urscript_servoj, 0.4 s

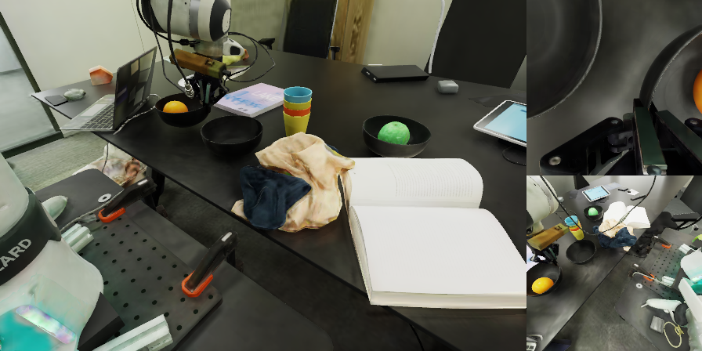R joints 6 48 25 -102 -13 147 13, 545 357 75, -8 19 -98, -36 91 20, 6. Camera 47 -307 419, 60 53 -60, 65 -76 -2
servoj([0.1081, 0.8328, 0.4377, -1.7880, -0.2301, 2.5632, 0.2264])
rq_move(237)

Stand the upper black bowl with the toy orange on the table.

servoj([0.1297, 0.8361, 0.4235, -1.7721, -0.2478, 2.5502, 0.2478])
rq_move(255)
